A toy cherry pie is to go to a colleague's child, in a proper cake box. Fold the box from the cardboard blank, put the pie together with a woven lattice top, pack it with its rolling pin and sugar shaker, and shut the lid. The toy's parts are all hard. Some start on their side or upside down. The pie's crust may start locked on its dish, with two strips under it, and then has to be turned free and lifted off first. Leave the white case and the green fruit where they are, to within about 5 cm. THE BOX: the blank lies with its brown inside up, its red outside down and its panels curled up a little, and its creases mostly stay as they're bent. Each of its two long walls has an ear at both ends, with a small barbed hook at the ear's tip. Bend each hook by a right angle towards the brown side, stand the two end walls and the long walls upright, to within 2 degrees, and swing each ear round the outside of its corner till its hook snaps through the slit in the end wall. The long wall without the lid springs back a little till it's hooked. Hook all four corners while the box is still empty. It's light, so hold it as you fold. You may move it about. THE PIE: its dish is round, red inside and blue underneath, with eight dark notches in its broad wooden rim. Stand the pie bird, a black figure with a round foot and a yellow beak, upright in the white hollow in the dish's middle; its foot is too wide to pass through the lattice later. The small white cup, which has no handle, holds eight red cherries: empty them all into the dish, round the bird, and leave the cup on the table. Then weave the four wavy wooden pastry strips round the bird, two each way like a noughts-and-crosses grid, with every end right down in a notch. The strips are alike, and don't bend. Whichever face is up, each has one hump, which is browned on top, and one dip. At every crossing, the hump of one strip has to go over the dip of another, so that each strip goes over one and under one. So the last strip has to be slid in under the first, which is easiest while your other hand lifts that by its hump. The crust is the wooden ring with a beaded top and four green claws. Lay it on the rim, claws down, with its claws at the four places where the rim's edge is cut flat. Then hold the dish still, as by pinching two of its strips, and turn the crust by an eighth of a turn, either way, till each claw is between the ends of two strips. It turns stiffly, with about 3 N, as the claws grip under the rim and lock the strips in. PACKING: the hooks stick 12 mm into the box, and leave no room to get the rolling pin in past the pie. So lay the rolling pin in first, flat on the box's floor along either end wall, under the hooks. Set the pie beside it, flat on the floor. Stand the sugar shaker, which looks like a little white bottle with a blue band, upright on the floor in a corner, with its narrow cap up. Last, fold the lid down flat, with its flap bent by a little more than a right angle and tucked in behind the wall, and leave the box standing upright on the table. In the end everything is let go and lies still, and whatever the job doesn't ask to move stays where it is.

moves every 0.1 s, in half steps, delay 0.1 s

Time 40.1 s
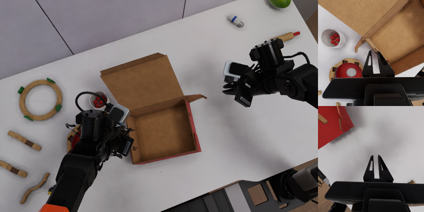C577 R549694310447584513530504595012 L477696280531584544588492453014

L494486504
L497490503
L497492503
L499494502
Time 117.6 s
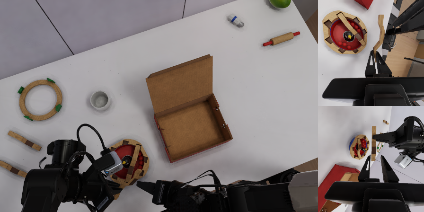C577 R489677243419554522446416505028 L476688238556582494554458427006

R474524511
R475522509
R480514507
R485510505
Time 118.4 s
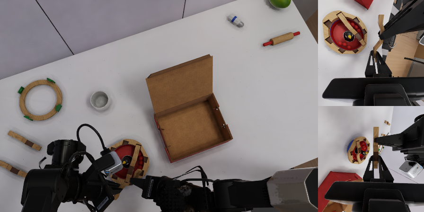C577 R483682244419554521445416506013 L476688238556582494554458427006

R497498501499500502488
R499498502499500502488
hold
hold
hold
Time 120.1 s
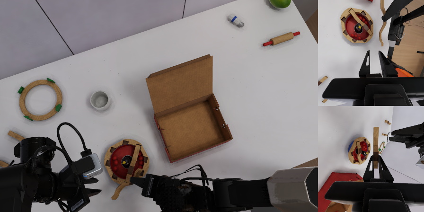C577 R484682245420556521446417513013 L460682240546589498544475414023

R502518522448538494490 L381538520517536531500
R500518526449542492490 L381540520513538531500
R498518525451544493490 L382540518508538532500
R499520523451546493490 L382540518504538532500
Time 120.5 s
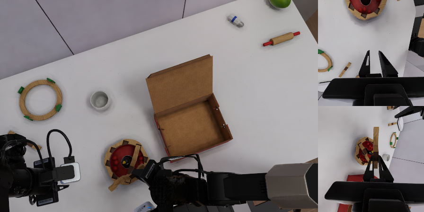C577 R484685249427566520453432556013 L437688243525597500519495402023

R501522524450548490490 L382540518500540530500
R500522526452550491490 L382542518495540528500
R498522525454552491490 L382544518490540528500
R499524523456552490490 L385544517485540526500
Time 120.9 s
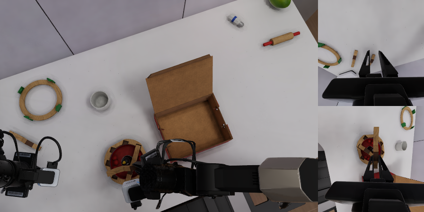C577 R485688253437576518478461589013 L415694247502600497487498401023

R501524524457554489490 L390544515482538523500
R499526523457556489490 L417538511483526515500
R498528521457558489490 L443532507485516509500
R498542514475534492490 L471520503491508505500
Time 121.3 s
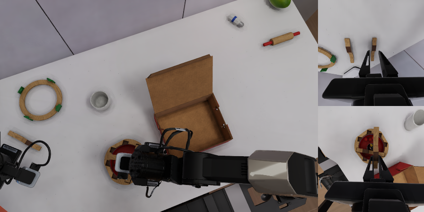C577 R485691257448584514516493598013 L396700250486599490465486408023

R498556510493510495490 L489512500
R503552503 L496504498
R503536503 L496502498
R499516502 L497502497
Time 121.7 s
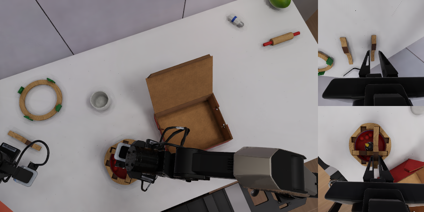C577 R485700259452587513526499597013 L394702250485598488463483409023

R499506502 L496502498
hold
hold
hold
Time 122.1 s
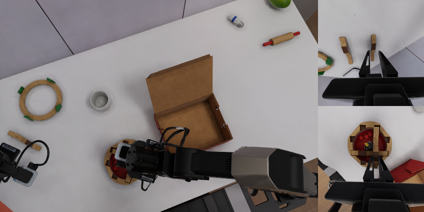C577 R485701259452587513526499597013 L394702250485598488463483409023

hold
R502504501497500501490
R504506500497502503490
R504510500
R503510499
R502504505
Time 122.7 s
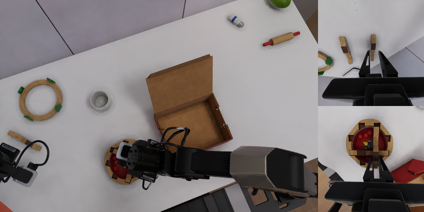C577 R485703259452587512526501596013 L394702250485598488463483409023

R504500510
R502500510
R498502504501498498490
R490502502
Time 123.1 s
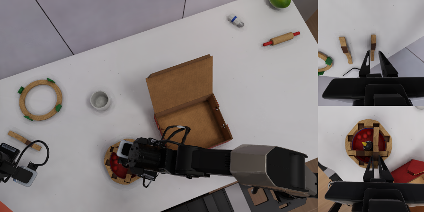C577 R485703260451586512527502596013 L394702250485598488463483409023

R484502502
R489504500
R496504498
hold
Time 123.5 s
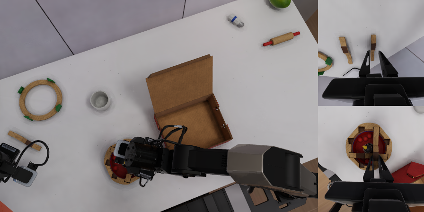C577 R483703260451586512526501597013 L394702250485598488463483409023

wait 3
R503502499499502502490
R503502497500504506490
R503502497501502507490
R505502498501502507490
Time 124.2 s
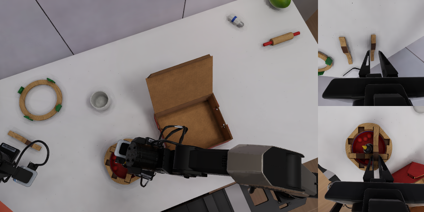C577 R483703260449585513527502596013 L394702250485598488463483409023

R503502497503500508490
R503502497503500508490
R503502497501500507490
R503502497
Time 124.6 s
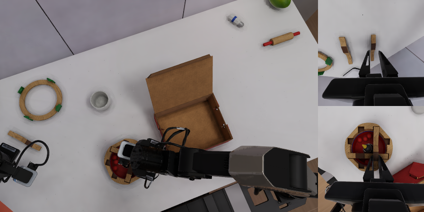C577 R484704260445583514527501596013 L394702250485598488463483409023

R503500497
R503500497
R503500499501500503514
R503502499501500503507
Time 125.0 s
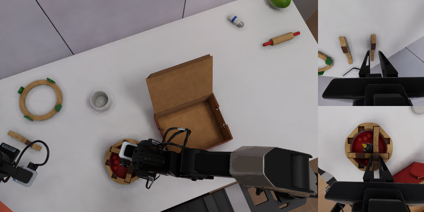C577 R484704260444582515527502596014 L394702250485598488463483409023

R503502499
R503502497
hold
hold
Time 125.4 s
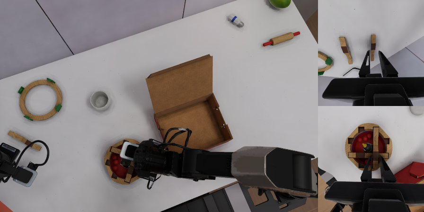C577 R484704260443581515527501596020 L394702250485598488463483409023

hold
hold
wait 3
R499482502 L502498496509500495500
R497462501 L500498494519500491500
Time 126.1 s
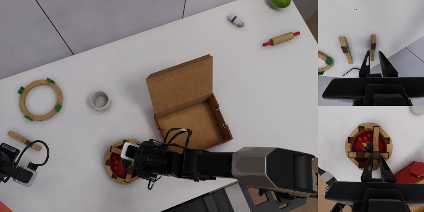C577 R485704260444582515527501596020 L394702250485598488463484409023

R502436505497504501500 L500496489524500489500
R510418506497508503500 L498490490525502491500
R551422519494526504500 L499490493514500497500
R585432529494538504500 L500490496
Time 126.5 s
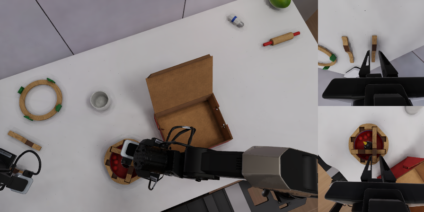C577 R488696260447584515532503595020 L393703249492600502461499408023

R608440532493542501500 L503494499
R606436536494542504500
R600444546495544507500
R598456556495548507500
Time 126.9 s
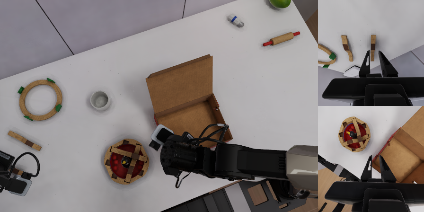C577 R507688266455586525558507581020 L393702248492600503461500408023

R597470569494552504506
R594480576494552504506
R592486582494552504508
R592488580493554506505
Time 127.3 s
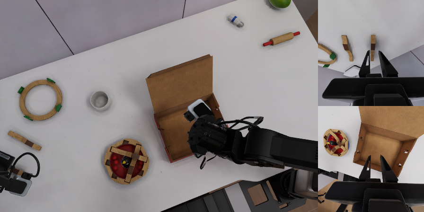C577 R526685279465587535583511555026 L393702248492600503461500408023

R590488579493554506500
R591488577493552506500
R590488579495554507500
R590488579498556506500
